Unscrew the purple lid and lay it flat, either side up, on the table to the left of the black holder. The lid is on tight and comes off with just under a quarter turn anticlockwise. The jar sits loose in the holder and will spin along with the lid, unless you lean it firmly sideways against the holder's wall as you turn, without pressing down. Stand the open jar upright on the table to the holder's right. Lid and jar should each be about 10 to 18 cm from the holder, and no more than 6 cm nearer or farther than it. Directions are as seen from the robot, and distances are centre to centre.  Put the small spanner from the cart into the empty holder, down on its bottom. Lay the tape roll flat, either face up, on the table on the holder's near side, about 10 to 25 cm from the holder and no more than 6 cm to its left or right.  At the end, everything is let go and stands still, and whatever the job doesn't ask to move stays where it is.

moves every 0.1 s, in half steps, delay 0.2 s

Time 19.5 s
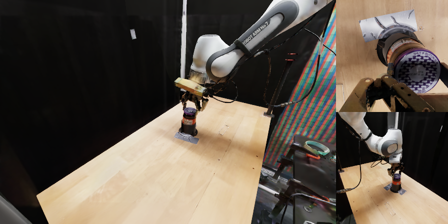C529 R526588404488599509422485560067e623465348

R584496429490472478490
R584496429490462476490
R586496429492456477490
R586496429492448477490
R586496429492444477490
R586496429492440477490
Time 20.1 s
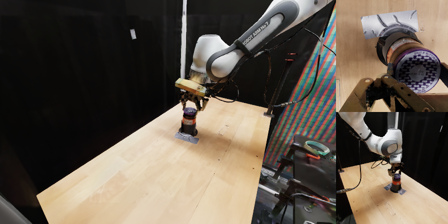C529 R526588404487599509415484551067e623465348

R586496429493436475490
R587496426493432475490e543462481
R592496423493420473490
R595496418493410473490e549456481
R601494413493398473490e556454481
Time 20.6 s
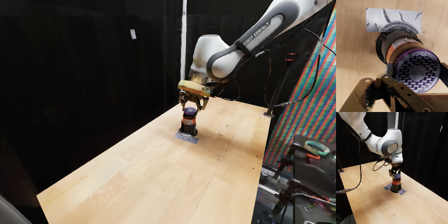C529 R526588405487599510408484537067e623465348

R603494412494396471490e558452482
R609494407496382472490e562450481
R612496410494390471490e562448481
R614496404492408471490e560448474
R619496402492408471490e563444471
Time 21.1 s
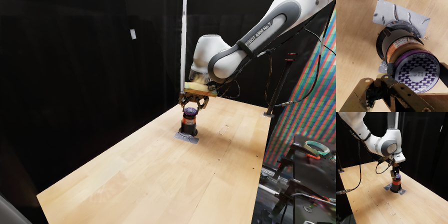C529 R526588404486598511402485512067e624465349

R622496405490432472490e563446471
R624498399490446472490e560444466
R629498396488450471490e563442462
R628498398486468471490
R623498401484482470490
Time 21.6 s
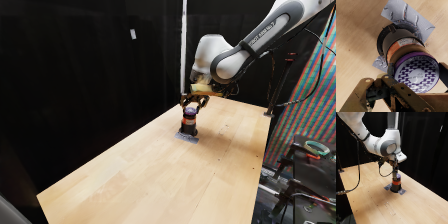C529 R526588403484598511403486480066e625464349

R620498404484488468490
R617498407484492470490
R615498409484492470490
R612498410484492470490
R612498412484492470490
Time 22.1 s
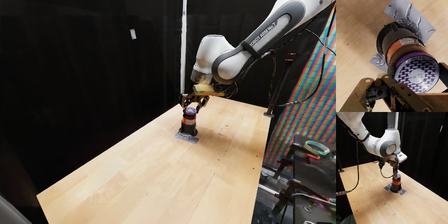C529 R526588403483598511404486475066e626464349

R609498413484478468490
R609498415487470467490
R607498415487466467490
R607500415486472469490
R604500416484482468490
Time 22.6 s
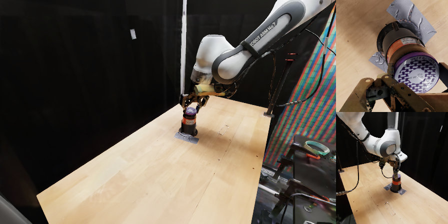C529 R526588403483598511407488467066e626464350

R604500418484488468490
R601500419484490468490
R500500500500500500490
hold
R498500501
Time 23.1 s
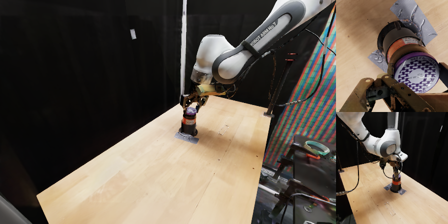C529 R526588403483598511408488462066e626464350

hold
hold
hold
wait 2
R520500483497500497490
R539500466495500494490
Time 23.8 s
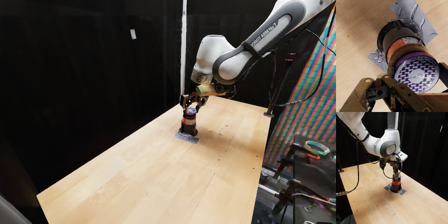C529 R526588403483598511408488463066e627464350

R540502464496500493490
R540502464496496493490
R540502464496492493490
R540502464497478491490
R540502464497466491490
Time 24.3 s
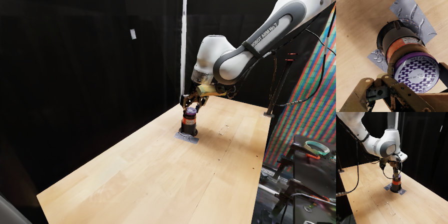C529 R526588403482598511408487462066e627464351

R540502464497456491490
R540502464497452491490
R538502463497450489490
R538502463497448489490
R538502463495448488490
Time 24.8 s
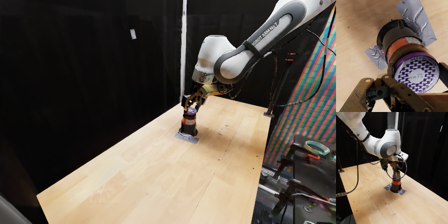C529 R526588403480598509419488443066e629464353

R538502463495448488490
R527500471495452488490
R516502480493456488490
R511496484493468488490
R503490490491480489490
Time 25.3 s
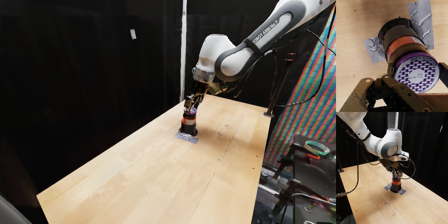C529 R527587403479598506438491422066e631464355

R495468503493488494490
R488444511495492496490
R486448511496494499490
R489458507
R493474502496496501490
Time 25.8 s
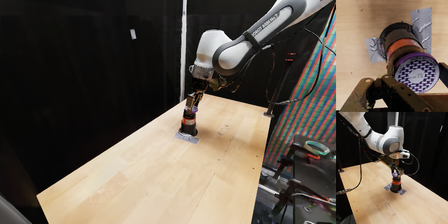C529 R527582403484599503443493418066e631463355

R494486498494496500490
R494490498493498502490
R494490500
R494492500
R496496501
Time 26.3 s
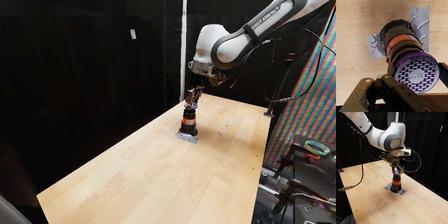C529 R527580403483599501444491418066e632463354

hold
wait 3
R486502483
R470500468
R436500433
R409500406
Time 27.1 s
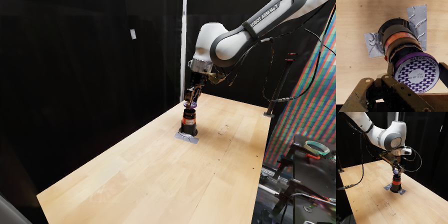C529 R526579402483598500445490417066e631463354

R389508390
R382520390
R400552414
R420582441505504497490
R447628476505504497490
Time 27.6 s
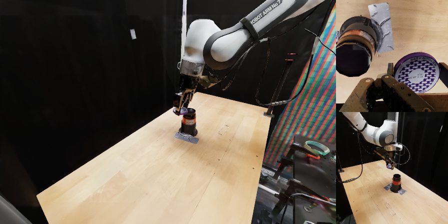C529 R508578380482598498446488417066e624467351

R463662499507504498490
R473670515506504500490
R478666517508504502490
R478632517507504504490
R478602512507504504490
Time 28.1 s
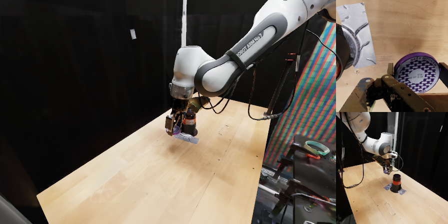C529 R504603375485599497445489417066e614478353

R478566510508502502490
R478544510510502503490
R481528509510502503490
R483522509510502503490
R487518509510502503490
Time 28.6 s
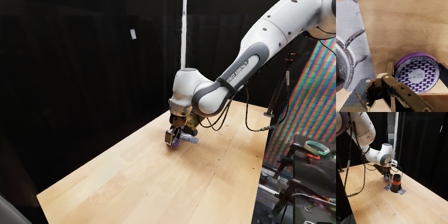C529 R503616376485599497445489417066e609487356

R487516509510502503490
R489514509508502502490
R489514507508502502490
R489514507508502502490
R489514507508502502490
R490512505508502502490
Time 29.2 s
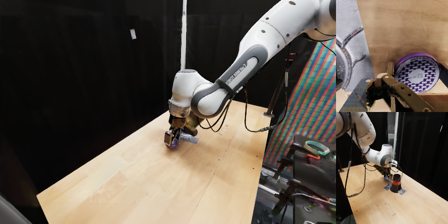C529 R503617376484599497445489417066e608488355

R493508502
R496506501
R499506502
R501506502
R502506501
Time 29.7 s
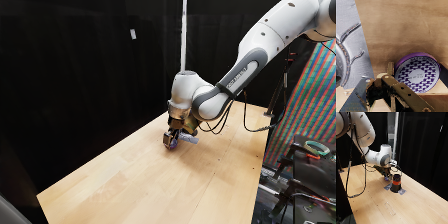C529 R502617377484599501444492417066e607488354

R502506501
R502506501498500499521
R502506501498500499521
R502504501498500499521
R502502501498500499515
R501478502500500500506
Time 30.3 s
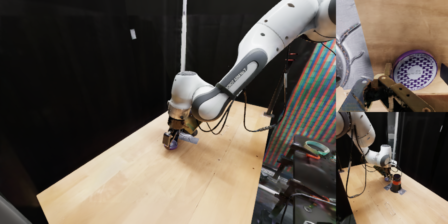C529 R502618377484599501444491418081e607488354

R499452502
R502408501
R504364499
R512326495498498493500
R520302489496498486500
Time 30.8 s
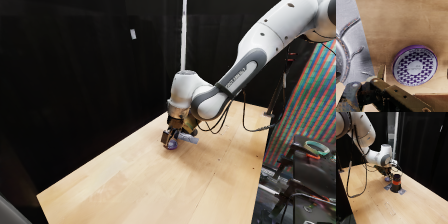C529 R499613378482598502444491418087e608486354

R533314493494498484500
R540336499494496484500
R561380520492494485500
R577418542492494485500
R600452569491494483500
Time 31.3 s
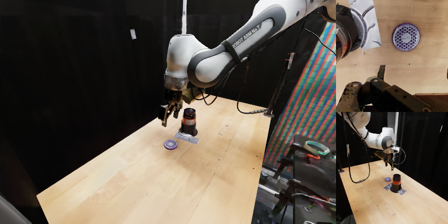C529 R501584382488599504443496418087e615475351

R616472588491494483500
R615482584491494483500
R608484574492494485500
R585504544493494489500
R565522521493494494500
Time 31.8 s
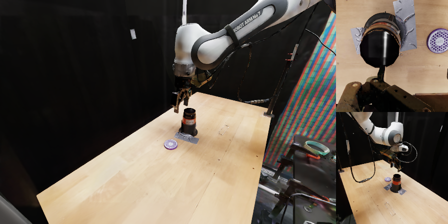C529 R516581399497600503443500418087e620472355

R545548495493494496500
R528568481494494498500
R515562477494496500500
R510550480496496501500
R508522486
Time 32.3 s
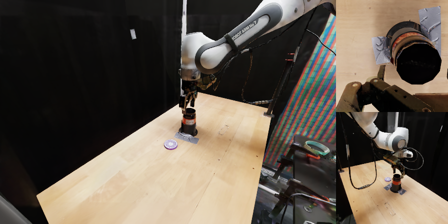C529 R525591406500600500443501418087e622474358

R507500490
R507488490
R507482490
R509484490
R509484490
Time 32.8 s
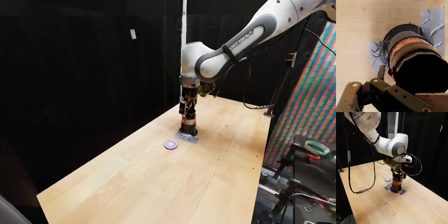C529 R524596405500600499443499418087e620476360

R509484490
R509484490
R511488491
R511492493
R508498494
R503500497
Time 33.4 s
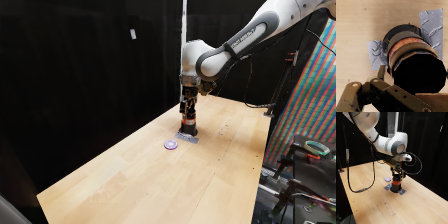C529 R525594404500600500445500416087e621475359

hold
hold
hold
hold
hold
